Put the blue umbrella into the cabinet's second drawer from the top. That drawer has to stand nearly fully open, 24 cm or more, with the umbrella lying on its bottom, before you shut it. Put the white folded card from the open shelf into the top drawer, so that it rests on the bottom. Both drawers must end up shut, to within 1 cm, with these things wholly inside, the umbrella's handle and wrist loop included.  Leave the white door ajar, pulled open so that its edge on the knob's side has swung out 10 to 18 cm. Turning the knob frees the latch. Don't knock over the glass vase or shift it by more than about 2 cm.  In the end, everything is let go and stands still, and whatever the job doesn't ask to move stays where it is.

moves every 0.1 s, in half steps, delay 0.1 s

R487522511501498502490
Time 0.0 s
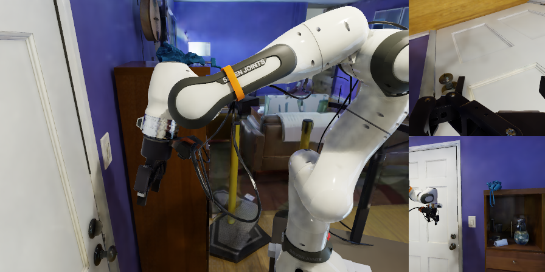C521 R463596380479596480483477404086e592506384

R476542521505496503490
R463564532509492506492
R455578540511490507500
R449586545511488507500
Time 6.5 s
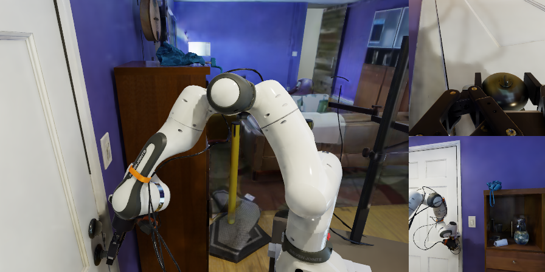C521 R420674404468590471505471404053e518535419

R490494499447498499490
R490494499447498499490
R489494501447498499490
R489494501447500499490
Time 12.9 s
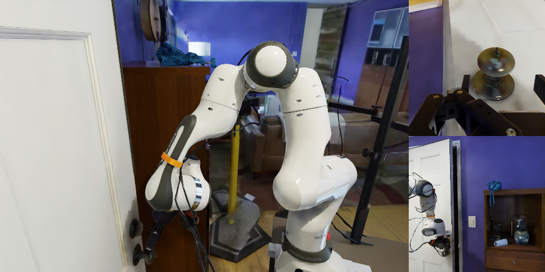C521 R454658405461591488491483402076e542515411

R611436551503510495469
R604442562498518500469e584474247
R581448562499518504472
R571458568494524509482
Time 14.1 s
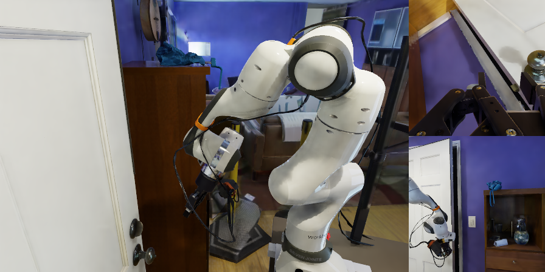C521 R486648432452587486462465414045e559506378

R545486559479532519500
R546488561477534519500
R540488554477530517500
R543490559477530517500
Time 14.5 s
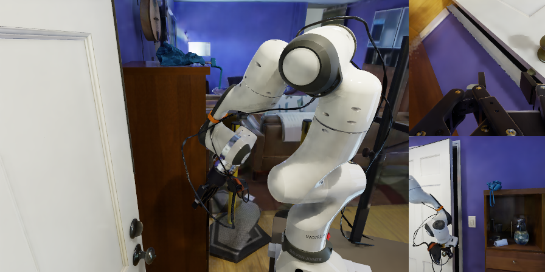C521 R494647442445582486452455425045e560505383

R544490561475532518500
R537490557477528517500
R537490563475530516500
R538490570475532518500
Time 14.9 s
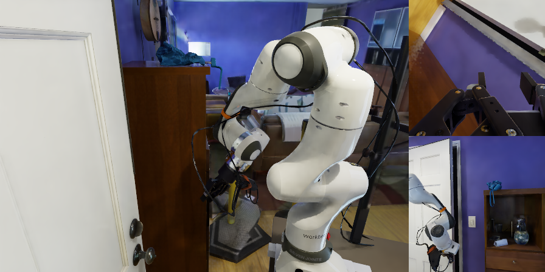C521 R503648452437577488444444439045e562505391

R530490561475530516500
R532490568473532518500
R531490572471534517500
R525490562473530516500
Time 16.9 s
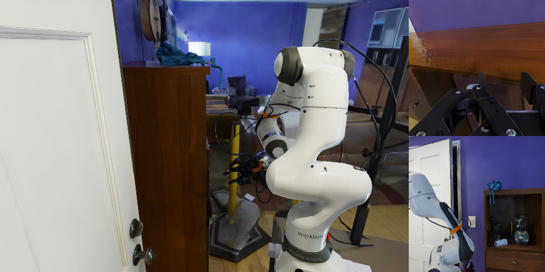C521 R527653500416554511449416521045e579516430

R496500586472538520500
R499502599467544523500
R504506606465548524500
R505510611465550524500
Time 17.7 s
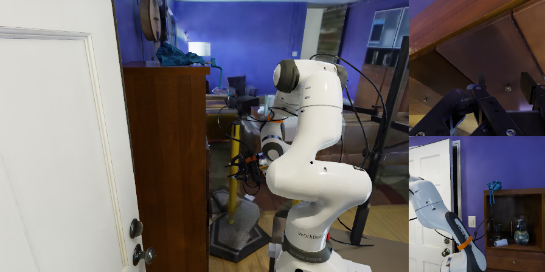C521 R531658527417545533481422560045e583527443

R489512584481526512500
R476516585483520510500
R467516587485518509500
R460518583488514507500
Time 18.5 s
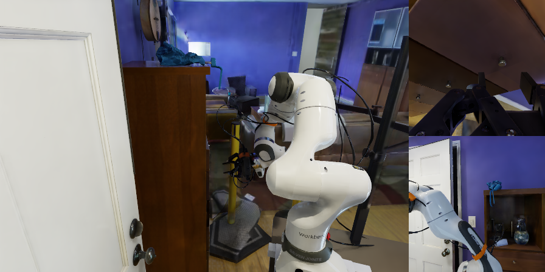C521 R527665545419544539493427568045e582538453

R474502539495506505500
R478498536495506503500
R481496532495506503500
R481496532495506503500
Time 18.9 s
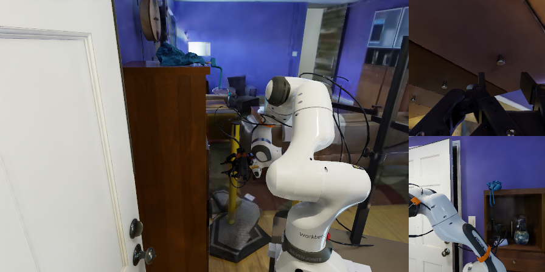C521 R525666549419544539493427568045e581541456

R482496530495506503500
R483496527495506503500
R484494521493506502500
R486492515493504502500
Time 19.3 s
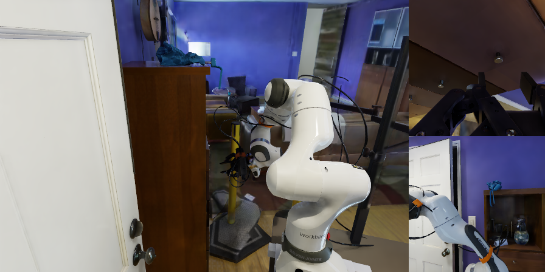C521 R525667551419544539493427568045e580543457

R486490513493504502500
R487488511495504503500
R487488509495504503500
R488488507
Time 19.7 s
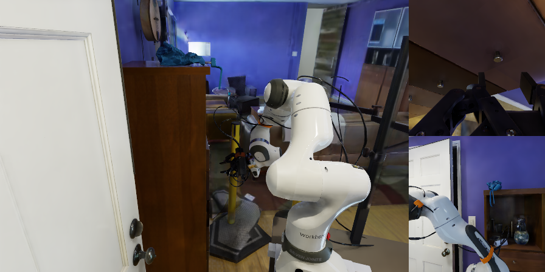C521 R524667552419544540494428569045e579543457

R491490504
R496490501
R500492498
R505492497
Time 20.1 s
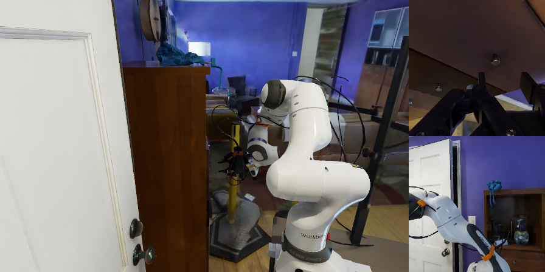C521 R522667553420544540495429570045e578543457

R505492497
R501494494
R500494494
R500496494
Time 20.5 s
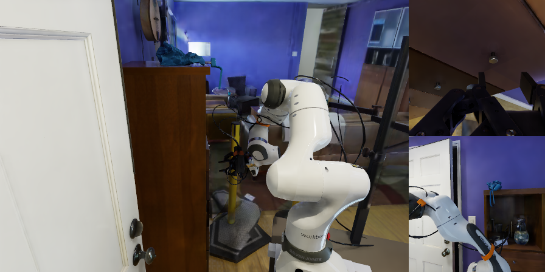C521 R523666553420544540496428570045e578543457

R500498494
R501500494
hold
hold
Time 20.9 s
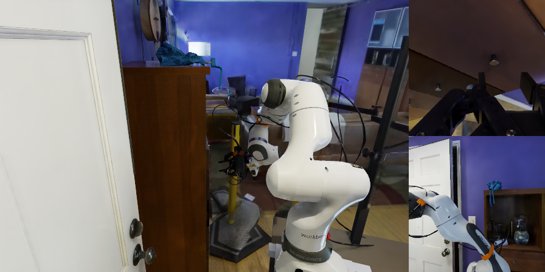C521 R523666553420544540496429570045e578543457

hold
hold
hold
hold
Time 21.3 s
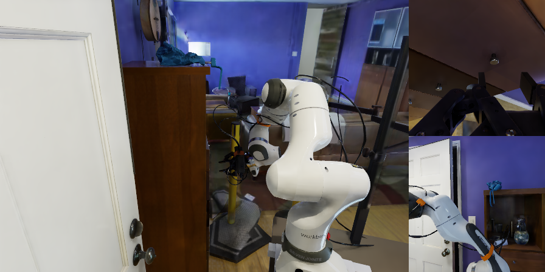C521 R523666552419544540496429570045e578543457

hold
R488506505
R479510511
R462520519
R449532530
R440544540
R437554546
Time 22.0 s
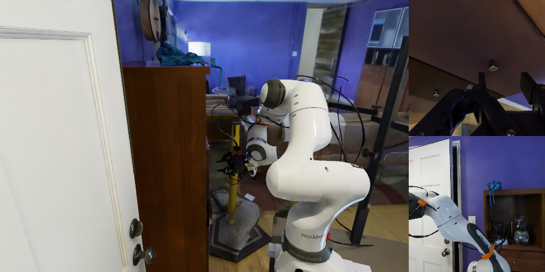C521 R519666553419543539496428570045e577544458

R436562550
R437562552
R456552544
R474542537
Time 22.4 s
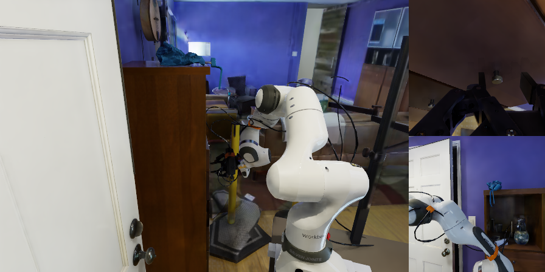C521 R510670557418542539496428569045e573549461

R488530530499504496460
R498524524499504498460
R497520520497504497460
R497520518497504497468
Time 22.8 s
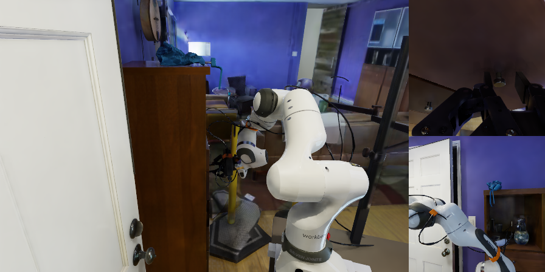C521 R508673559418543539496428569023e572553462

R495520513497504497478
R494512515500502498487
R494512515500502498487
R494512515500502498487
R494512515
R494512515
R494512515
R494512515
R516512517
R539512518
R569512520
R598510521
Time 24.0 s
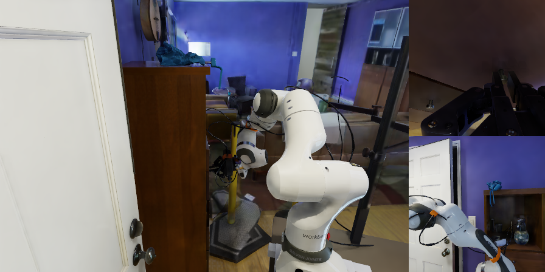C521 R509674559419543539495428570013e572553462

R616510522
R632510524
R639510523
R632510524499506496490
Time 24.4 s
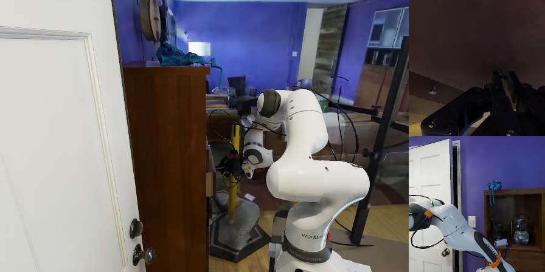C521 R521674560418542538496428569013e577553462

R632510524499506496490
R630510523499506496490
R624510524500504494490
R624510524500504494490
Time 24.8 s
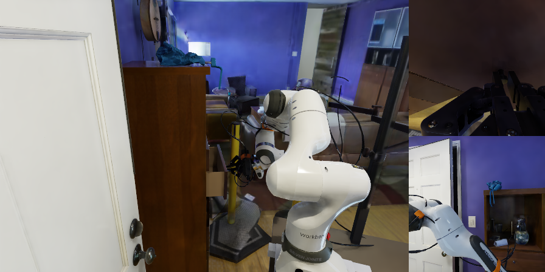C521 R534674560418542539496428569013e583553462

R626510524499504496490
R618510524
R620510525
R618510524
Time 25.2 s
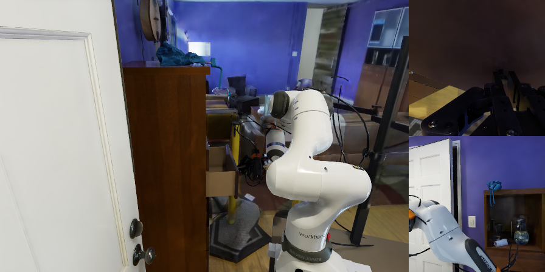C521 R549674561419543539496428569013e588554461

R610512522e528530505
R587512522e519526507
R575512521
R563512520
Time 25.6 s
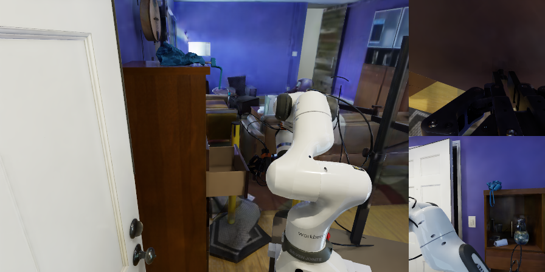C521 R561674562419542540496428569013e591555461

R559512519
R557512521
R555512520
R551512519
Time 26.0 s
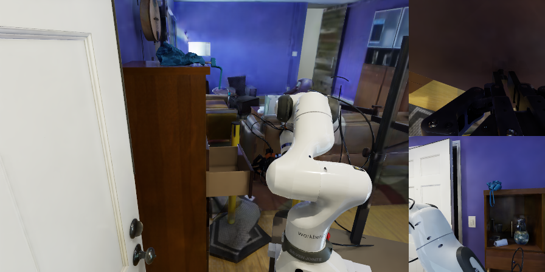C521 R567674562419542540496428569013e593556461

R546512520
R544512520
R543512519
R541512519
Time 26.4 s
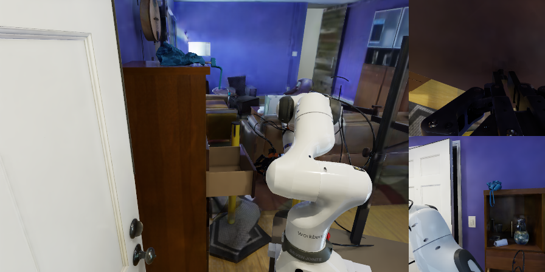C521 R570674562419542540496428569013e595557461

R534512519
R530512518
R526512519
R524512519
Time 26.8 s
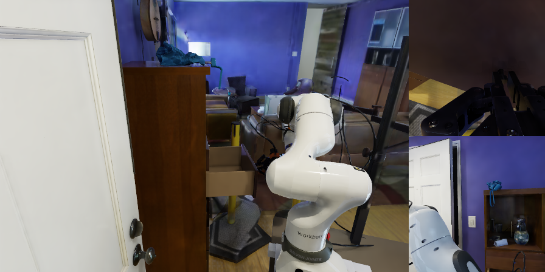C521 R572674563419542540496428569013e595558461

R524512519
R524512519
R522512518
R524512519
R524512519499502496532
R524512519499502496532
R522512518499502496532
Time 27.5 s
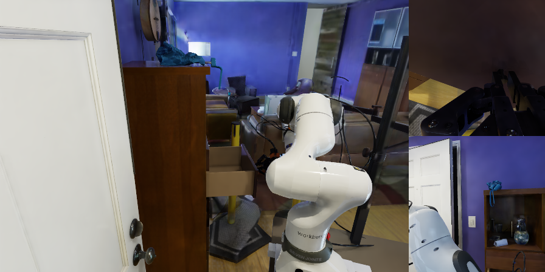C521 R573674564419543540496428569023e595559461

R515508506498500500523
R507506498498498500513
R502502492
R498498491
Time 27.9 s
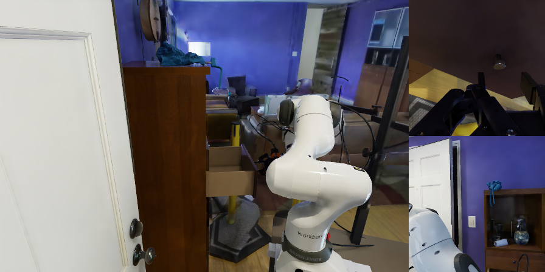C521 R575675566420544541496428569046e596561462

R496496491
R496494491
R496494493
R498494493
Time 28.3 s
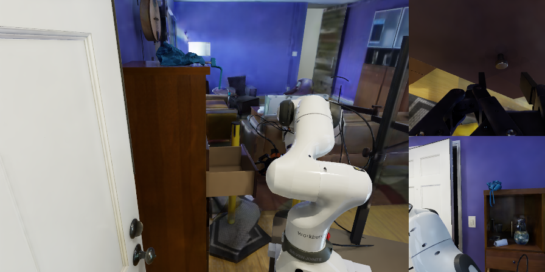C521 R575676565420544540496428570045e596561462

R497494495
R499494496
R499494496
R520484487
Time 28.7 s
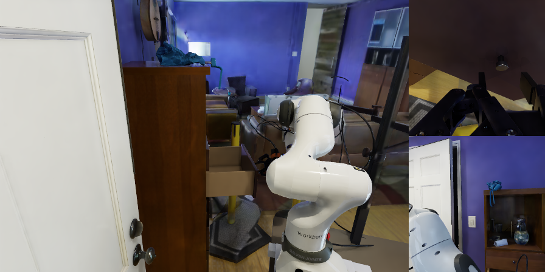C521 R575676565420544540495428570045e596561462

R541472477
R546436466496502501500
R542402459492504500500
R519368459488504499500
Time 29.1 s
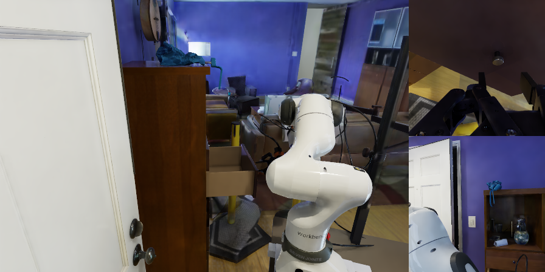C521 R581670563419545539495429571045e596555459

R495346462484504498500
R475338461480506497500
R465338458481506495500
R458346454479506495540
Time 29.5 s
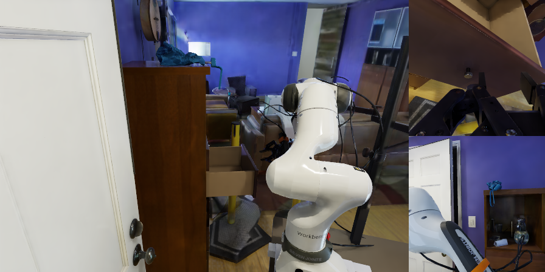C521 R582650561420547537496434575045e595542453

R457352452479506495540
R455358449479508495539
R453360451479508495530
R449362450481508495521
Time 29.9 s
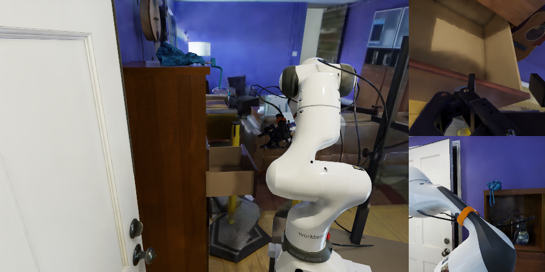C521 R575624555421553532497444583075e587525440

R445362451481508495512
R444364453481508495500
R442364452481508495500
R444364454481508495500
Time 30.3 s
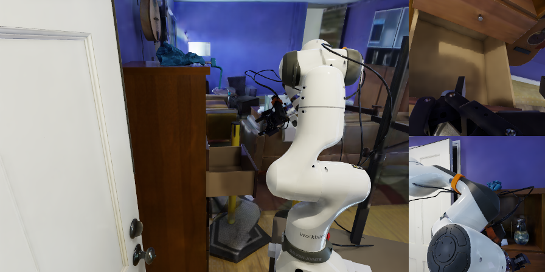C521 R568605550423557529498452588087e583516429

R444364454481506495500
R444364454480506497500
R443364456482506497500
R443362458482506497500
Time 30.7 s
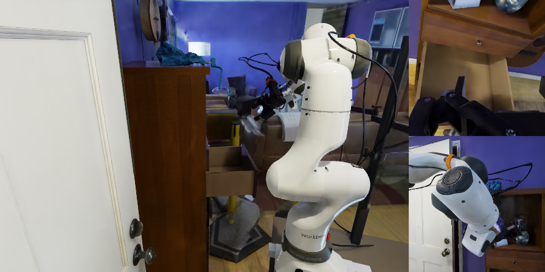C521 R559581543426562524500463593087e579509415

R441360464482506497500
R440358468482506497500
R439360472482504497500
R439360474480504497500
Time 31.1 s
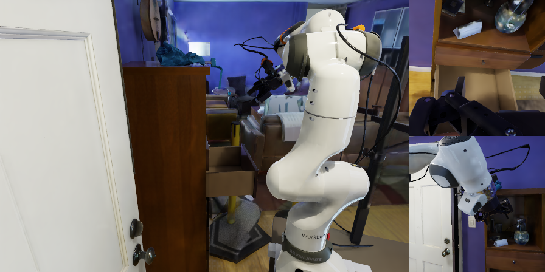C521 R551560536427565520502472596087e577506406

R438360476480504497500
R438362478480504497500
R435362479482504497500
R428368483483502496500
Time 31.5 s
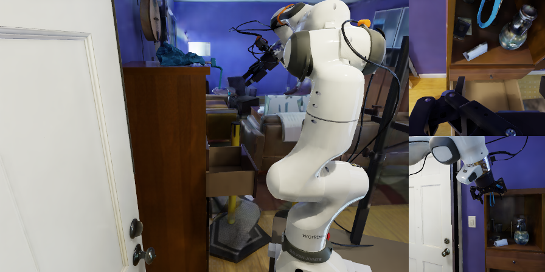C521 R544541531428568516504482598087e576505402

R421372488485502496500
R409382493486502497500
R399390499486502498500
R387402506488500499500
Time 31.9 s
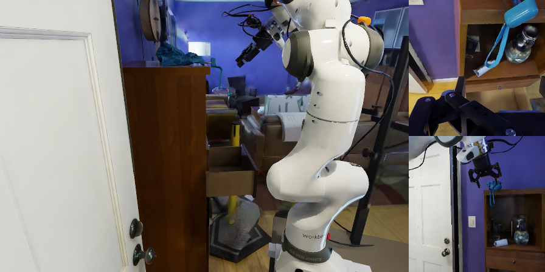C521 R534522525430570512507490599087e575505402

R377410512488500499500
R380428517492498498500
R388440519494498499500
R400450520496498501500
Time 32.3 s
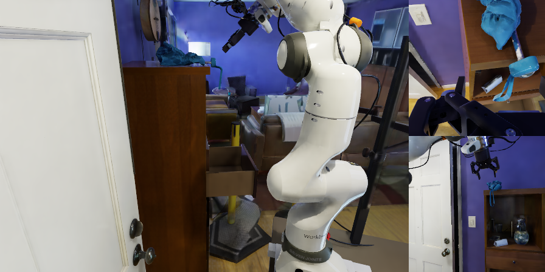C521 R515508523431572508508496600087e572506408

R424462522
R435466520498496501500
R442470518
R444472517
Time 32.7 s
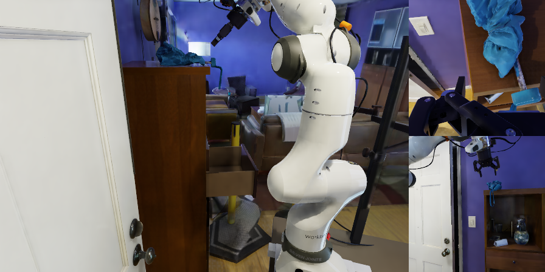C521 R506503523431572507509499600087e570508413

R447476515500496502500
R451478514
R457482514
R462482513
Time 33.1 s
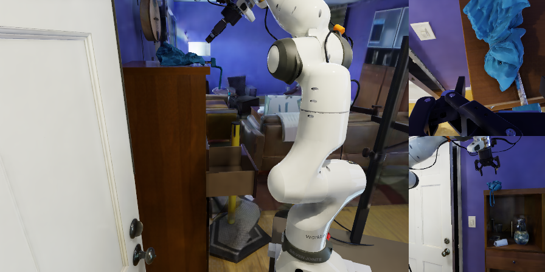C521 R502501523432573506509500600087e569509417

R464484511500496502500
R466484512
R464486511
R468488512
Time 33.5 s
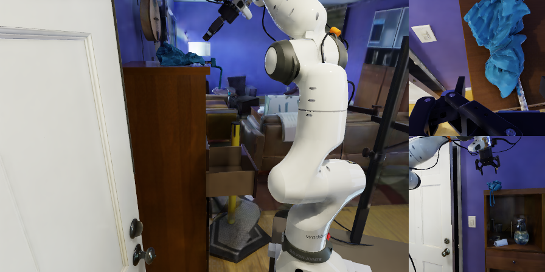C521 R499499523432573506509500600087e568511420

R474492512
R479494511
R481494510
R482494508
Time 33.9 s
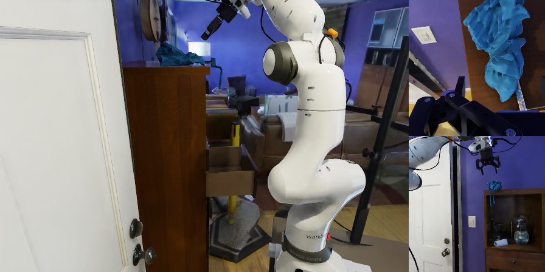C521 R498498524432573506509501600087e567512422

R482494508
R483496508
R490498506
R495498505
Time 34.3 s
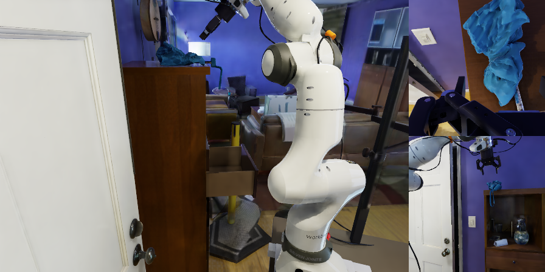C521 R496498525432573505508500600087e567512423

hold
R500496498
R501496496
R501498496
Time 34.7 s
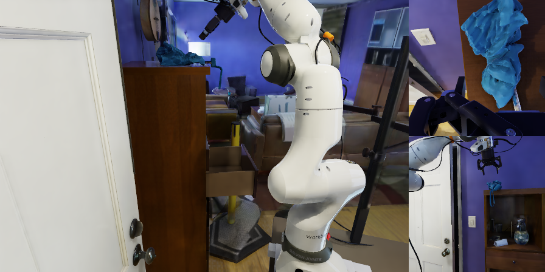C521 R495498525431573505507500600087e567513425

hold
hold
hold
hold
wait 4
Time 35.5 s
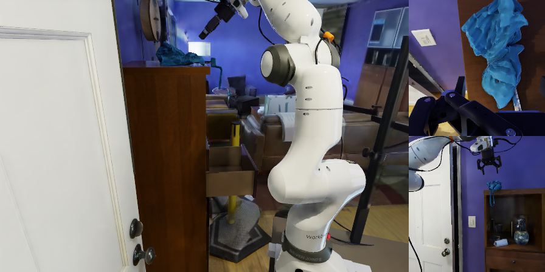C521 R495498525431572505507500600087e567513425

hold
hold
hold
hold
hold
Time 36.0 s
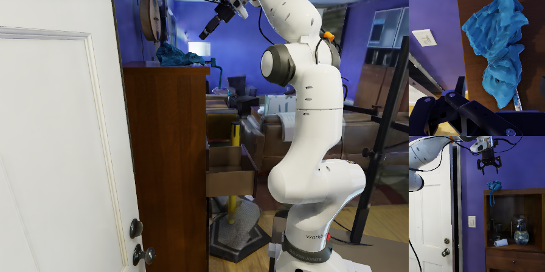C521 R495498525431572505507500600087e567513424

hold
hold
hold
hold
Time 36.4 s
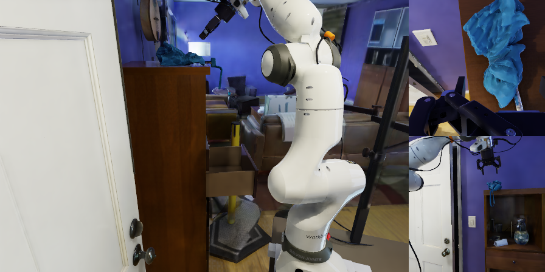C521 R496498525431572505507500600087e567512423

hold
R491520512508500500500
R482540520515498500500
R468564527519496499500
R458580526519496497500
R464570518517496496500
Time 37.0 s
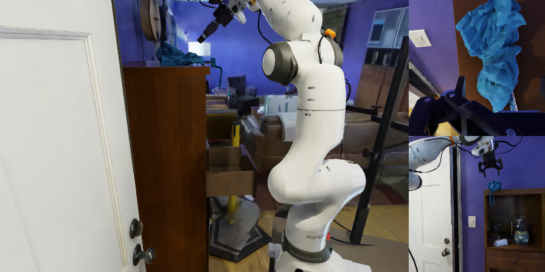C521 R493502528430571507507496600087e567511421

R462566511514498495500
R461562507510500494500
R455562507508500494500
R450564508508500492500
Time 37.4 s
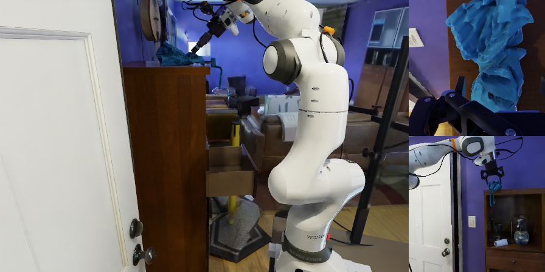C521 R486512530429570509506494600087e566510417

R465548508508500494500
R482528508508500494500
R497512505510498494460
R505502505510498494460
